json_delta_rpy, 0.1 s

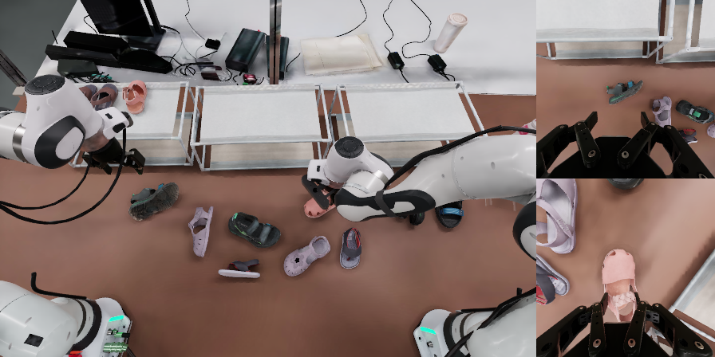R 431 -191 54, 4 0 -100, 80 59 3, 55. L 404 447 252, 0 0 -100, 3 -100 0, 85. Camera 6 6 1012, 46 2 -89, 3 -100 0

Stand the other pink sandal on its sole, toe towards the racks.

{"right": {"position": {"x": -2.0, "y": 6.8, "z": -0.4}, "rotation": {"roll": -0.1, "pitch": 0.2, "yaw": -6.5}, "grip": 0.18}, "left": {"grip": 1.00}}
